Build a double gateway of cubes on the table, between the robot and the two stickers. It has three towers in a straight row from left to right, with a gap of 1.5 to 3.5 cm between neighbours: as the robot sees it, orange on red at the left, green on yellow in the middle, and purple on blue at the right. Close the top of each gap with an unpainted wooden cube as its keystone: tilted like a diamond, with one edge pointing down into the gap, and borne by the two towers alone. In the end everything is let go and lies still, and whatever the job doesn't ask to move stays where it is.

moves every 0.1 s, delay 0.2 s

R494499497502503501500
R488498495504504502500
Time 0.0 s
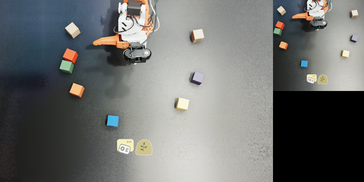C578 R495662303495585447599510506115

R475499494510509503483
R466499494514512503483
R460500501518514500474
R457501506520514496483
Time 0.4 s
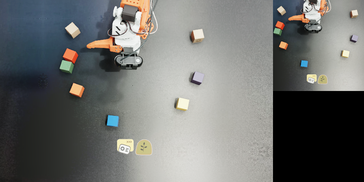C578 R488662301487589457599513497106

R454501512519514493476
R454500516516514491483
R457499522513513490473
R460499525511512489481
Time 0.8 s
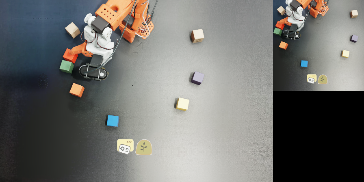C578 R470662304486598483597510479077

R471500521507508491488
R482500515504505494500
R493500507502502496500
R498500502
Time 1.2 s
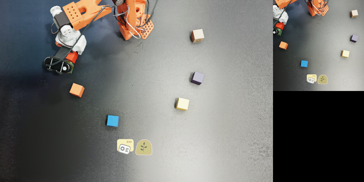C578 R455662313496600497594502465054

hold
hold
hold
hold
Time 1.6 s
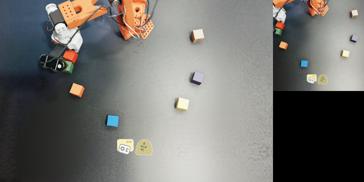C578 R454661314498600498593502463054

hold
hold
R496504498
R492508496499500501500
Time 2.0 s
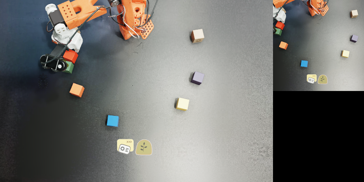C578 R454662314499600499593501464054

R493517496500499500500
R495525498
R498527499
R501525501
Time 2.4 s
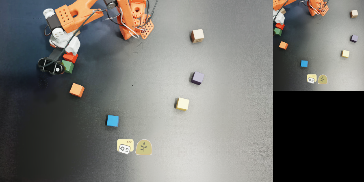C578 R451666313498600498593501464054

R502517501501500499500
R501510501
R500504500
R501502500
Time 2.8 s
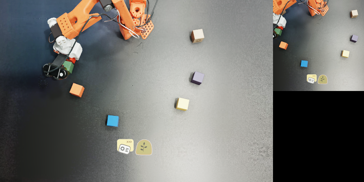C578 R451674313499600499594500465054

hold
hold
hold
hold
R500504500500502500500
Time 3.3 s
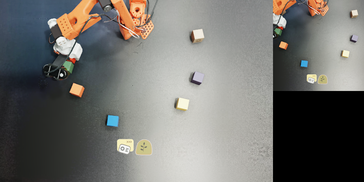C578 R451674313500600499594500465054

R500506500
R500507501
R501507501
R501508500
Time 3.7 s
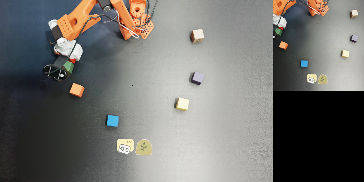C578 R451676313499600499594500465054

R500500500500500500500
R500500500500500500500
R501501500
hold
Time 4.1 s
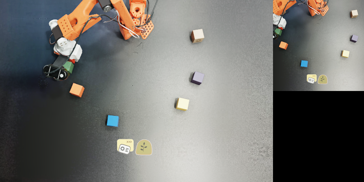C578 R450676312497600498594502465054

R503495499501501498494
R506490497501501497494
R502494500501503497482
R495498503500505499485
R495499504500504500474
R498500503500503499482
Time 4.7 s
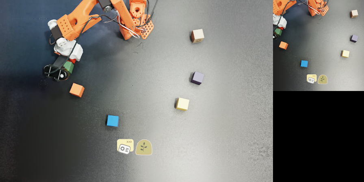C578 R452674312500600500593499464041

R499499500500502500489
R499499500500501500491
R500499500500501500491
R500499500500501500491
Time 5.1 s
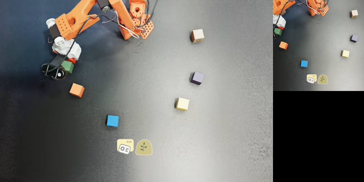C578 R451675313501600500592499462028

R499493500
R499487500500501501490
R500477496499498502490
R502469493499494502490
R509474481499484502490
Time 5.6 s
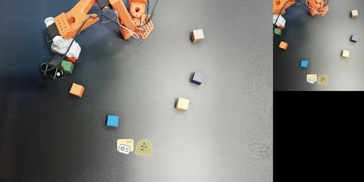C578 R451672313502600500592498461028

R517482470499476502490
R530494461499464501490
R538502456499457501490
R548506458499453501490
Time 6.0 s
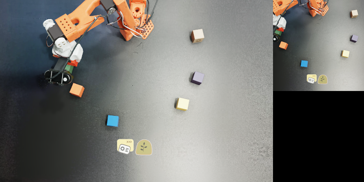C578 R456663305501600500599499484028

R552506464499453500490
R557505472500454500490
R559506478499454500490
R561506487499453500490
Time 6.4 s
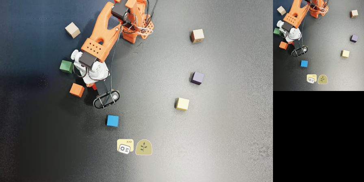C578 R476665289500600500588500547028

R562506493500453500490
R557507501500457500490
R552509506500461500490
R535513507500473500490
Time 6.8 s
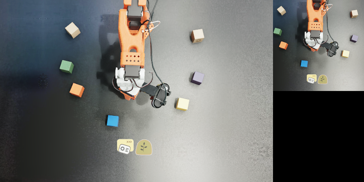C578 R500667284500600500542500591028

R521516506500483500490
R508513504501492500490
R503509502501496500490
R501505501
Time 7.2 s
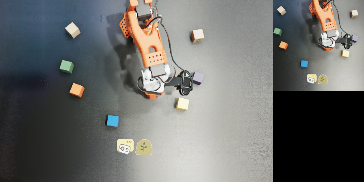C578 R512671285501600498512502599028

R501502501
hold
hold
hold
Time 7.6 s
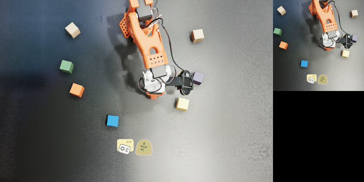C578 R513673286500600499509501600028

R501502500
R501503501499497500490
R501502501499498500514
R501501501500499500513
R501496501500499500510
R501491502
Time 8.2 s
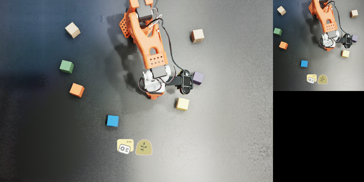C578 R513674286500600500507500600034

R505481500499502500500
R510474498499505500500
R524476492497511499508
R536482488497515499508
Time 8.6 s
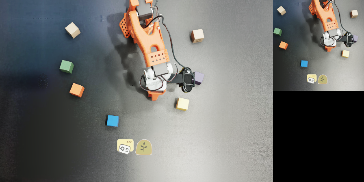C578 R514670287500600501508499600040

R533490491498512499505
R524493493498508499500
R512496497499505499500
R504499500
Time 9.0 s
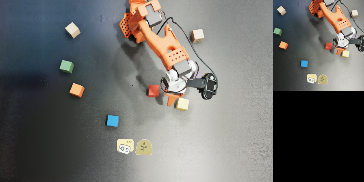C578 R526663283502600497525503597047

hold
hold
R506501495498499499500
R512502489495498497500
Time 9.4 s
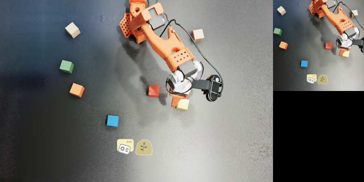C578 R528663282502600496527503596047

R517509486495497497500
R519515486497496498500
R513521492501497501500
R507523496503499502500
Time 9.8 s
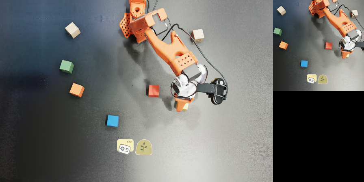C578 R533665279505600492524506597047

R502518500503500502500
R500512502503500502500
R497504498501502501488
R494500494501504501488
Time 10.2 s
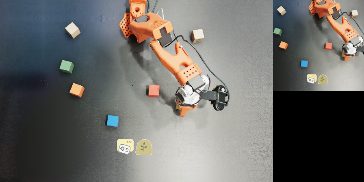C578 R535673277503600496522504598047

R496498494500503500475
R497499496500502500481
R498500499500502500488
R498500499500501500491
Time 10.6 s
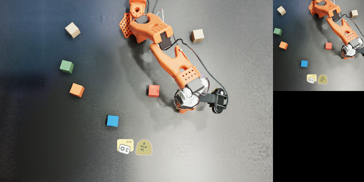C578 R534674276502600497524503597029

R498500499500501500491
R498500499500501500491
hold
hold
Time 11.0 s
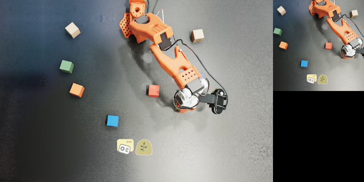C578 R534674276502600497524503597028

R500493499498501499490
R501487498496500497490
R490479499494498497490
R478475501494496498490
R457480505497494501490
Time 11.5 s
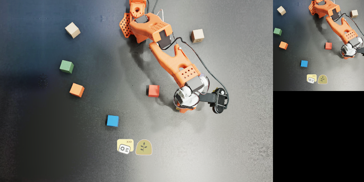C578 R533670275504600494525505597028

R442489512501492503490
R438494520504493504490
R444496525504493503490
R461507522503495502490
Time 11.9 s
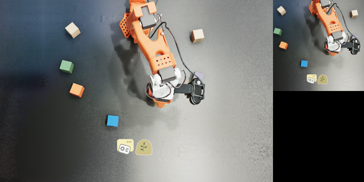C578 R518664278503600491518508598028

R476515516502497501490
R490522510502497500490
R497525504
R501519502501498500490
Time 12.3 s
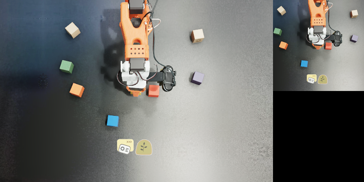C578 R500667286500600496511504599028

R500511501
R500505500
R501503501
R501501500
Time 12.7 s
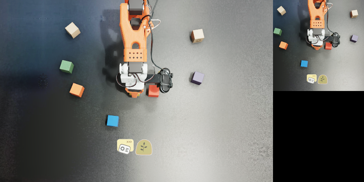C578 R500673287500600496511504599028

hold
hold
R502502501501497500490
R504503500500496500490
R503502500500497500514
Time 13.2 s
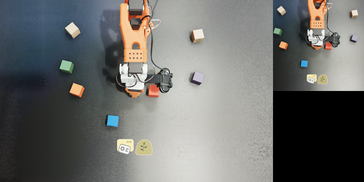C578 R500673287500600497510503599028

R502502501501498500513
R502498503501499500510
R502495505502499500500
R499486502500500500500
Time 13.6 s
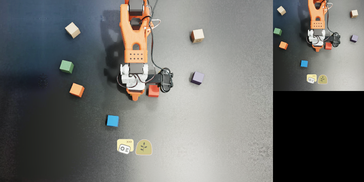C578 R500674287500600496508504600039

R496478496498501500500
R490478484496500500509
R485481476495499500509
R480488471495499501506
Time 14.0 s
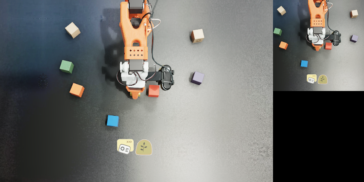C578 R499668287500600497508503600041

R477492467494499501500
R481495475495499501500
R487496485496499501500
R494498494
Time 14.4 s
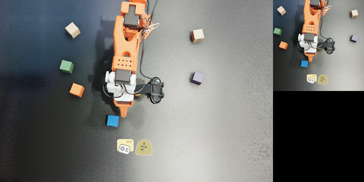C578 R492664275499599489506511599048

R498499498
hold
hold
hold
